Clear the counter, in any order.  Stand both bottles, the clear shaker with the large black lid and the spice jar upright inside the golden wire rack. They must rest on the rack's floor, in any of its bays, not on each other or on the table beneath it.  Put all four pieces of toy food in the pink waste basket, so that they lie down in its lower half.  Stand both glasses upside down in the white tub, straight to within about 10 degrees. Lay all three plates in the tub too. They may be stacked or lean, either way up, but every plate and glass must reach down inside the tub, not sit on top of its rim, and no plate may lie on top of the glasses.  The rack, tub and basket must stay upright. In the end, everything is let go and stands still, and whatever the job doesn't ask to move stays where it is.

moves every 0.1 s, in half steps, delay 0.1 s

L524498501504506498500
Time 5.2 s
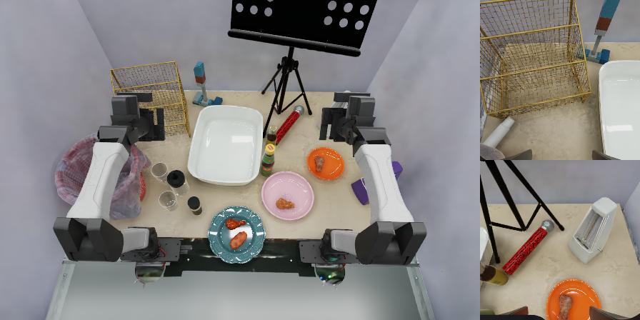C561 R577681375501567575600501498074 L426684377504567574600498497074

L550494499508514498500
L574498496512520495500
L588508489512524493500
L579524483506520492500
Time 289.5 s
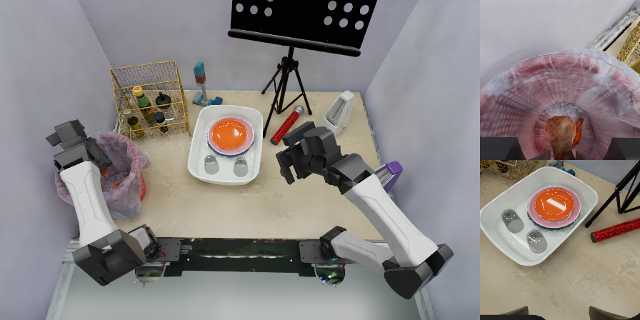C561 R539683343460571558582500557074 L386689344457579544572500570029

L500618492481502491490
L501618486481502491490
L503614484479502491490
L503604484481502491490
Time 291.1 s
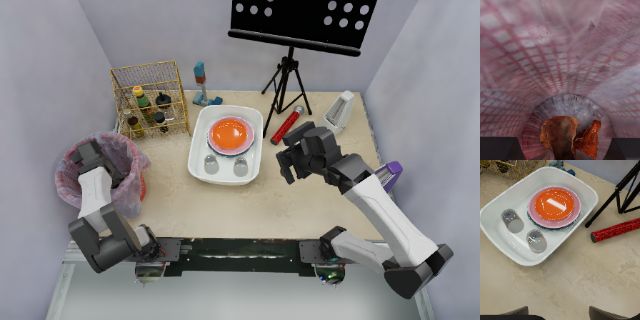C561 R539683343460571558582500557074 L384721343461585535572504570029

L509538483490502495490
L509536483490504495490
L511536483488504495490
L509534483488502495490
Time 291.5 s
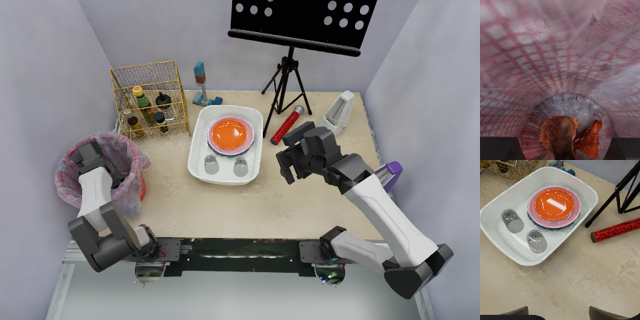C561 R539683343460571558582500557074 L384722343461585535572504570029

L509534483490502495490
L511534483490502495490
L511536483490502495490
L511536483490502495490
L511534483490502495490
L511534483490502495490
L511534485490502495490
L511534485490502495490
L511534485490502495490
L511534485490502495490
L511534485490502495490
L509528485490502495490
L506516492494502496490
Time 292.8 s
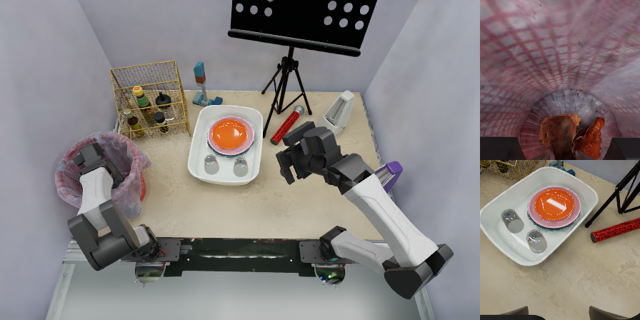C561 R539683343460571558582500557074 L385724342462587533572505569029

L502506498
L502504498
L502504498
L502504498
L502504498
L502504498
L502504498
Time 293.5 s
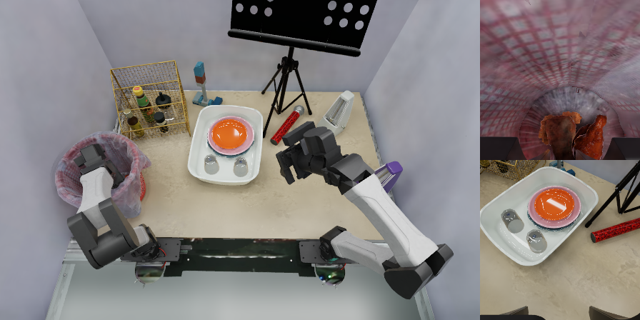C561 R539683343460571558582500557074 L385726341463588532572505569029

L502504498498502500524
L502502498500500500524
L500502500500500500522
hold
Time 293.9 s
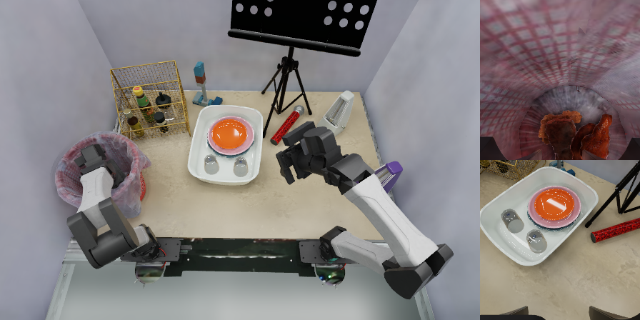C561 R539683343460571558582500557074 L386726341464588531573506569051

L502474502502500500500
L502446504504500502500
L501402510510500505500
L492358529523500511500
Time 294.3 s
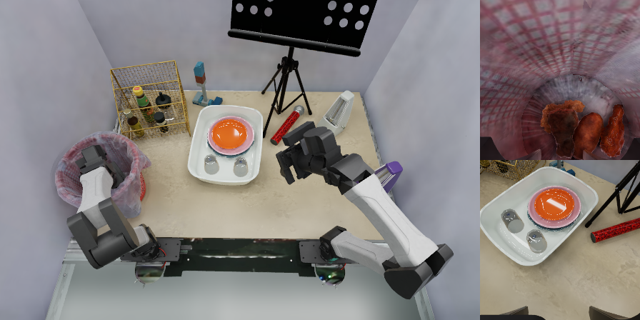C561 R539683343460571558582500557074 L388725338467591526573507568052

L490338535527500512500
L494340530527500512500
L497346526527500512500
L503346522529500514500
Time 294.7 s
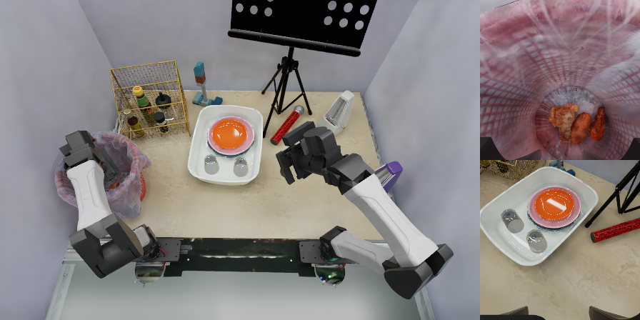C561 R539683343460571558582500557074 L386703340463587532573505568052

L505350520531500514500
L505354516531498516500
L507372512529498514500
L506388508525498513500
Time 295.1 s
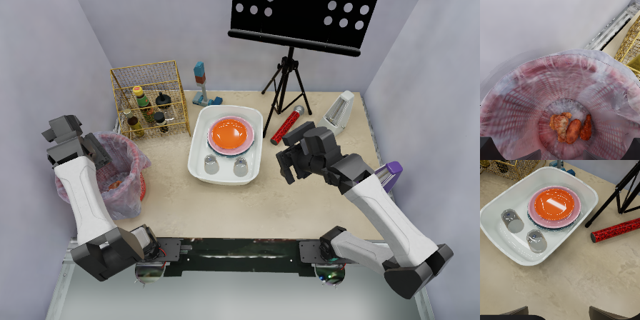C561 R539683343460571558582500557074 L387685342459582541573502568052

L504424502519498509500
L502450502514496507500
L502470500508496506500
L502474500508496504500
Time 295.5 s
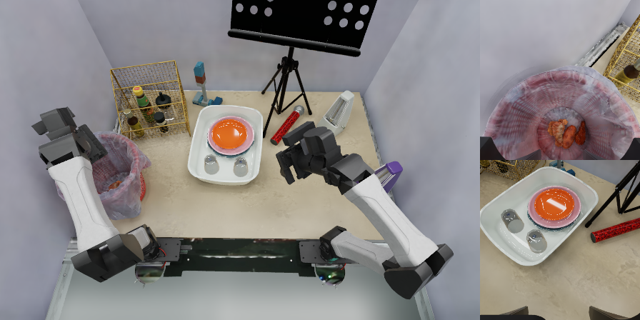C561 R539683343460571558582500557074 L387674343457577548574500568052

L502474498508496506500
L500474498508496506500
L500474498508496504500
L500474498508496504500
L500474498508496504500
L500474498508496504500
L500474498508496504500
L500476498506498504500
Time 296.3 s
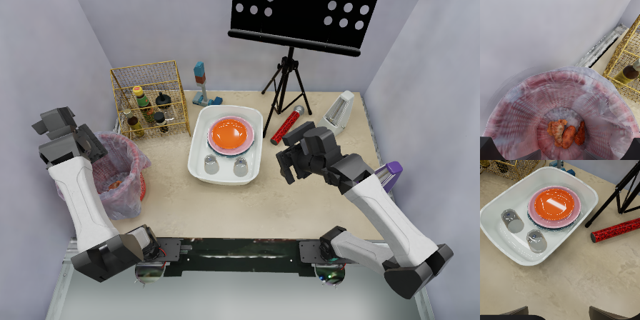C561 R539683343460571558582500557074 L387673344456576548574499568052

L500482498504498504500
L500490498
L500496498
L502496498
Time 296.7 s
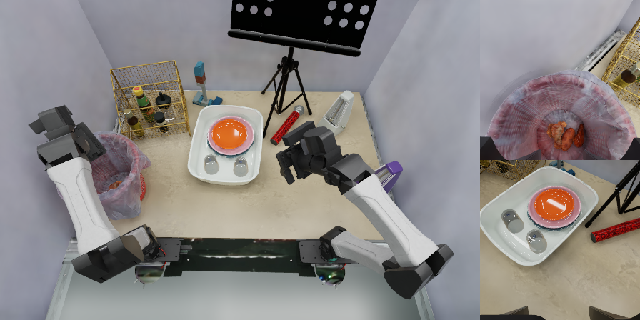C561 R539683343460571558582500557074 L387671343455575549573499568052

L502496498
L502496500
L502496500
L502496500
L502496500
L502496500
L502496500
L500496498
hold
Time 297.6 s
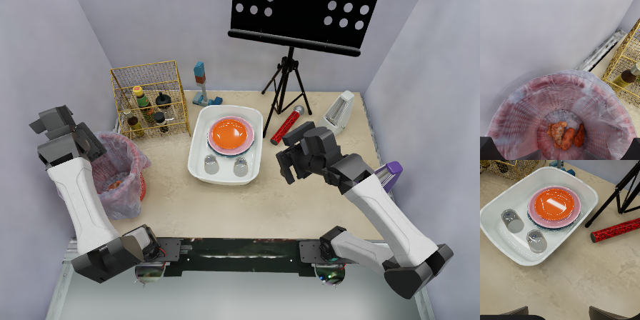C561 R539683343460571558582500557074 L387671343455575549573499569052

hold
hold
hold
hold
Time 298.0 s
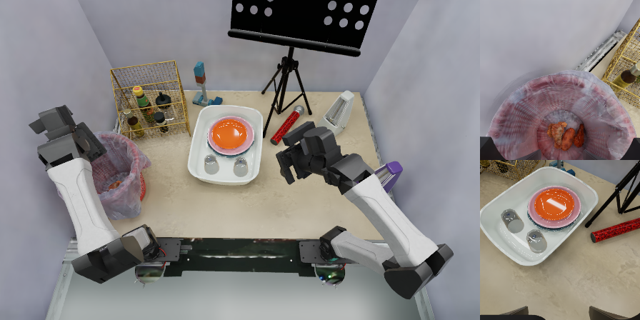C561 R539683343460571558582500557074 L388671343455574549573499569052

hold
hold
hold
hold
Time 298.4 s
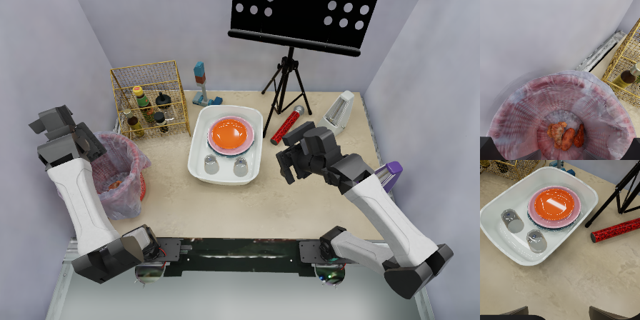C561 R539683343460571558582500557074 L388671343455574549573499569052

hold
hold
hold
hold
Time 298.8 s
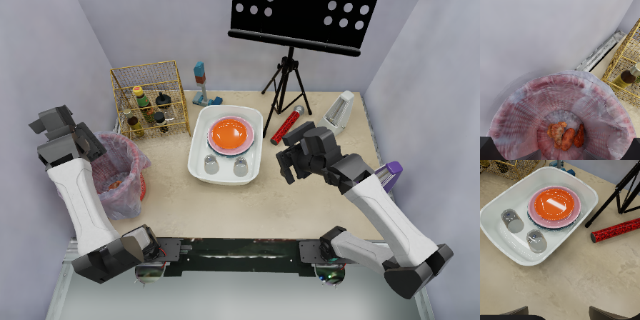C561 R539683343460571558582500557074 L388671343455574549573499569052

done
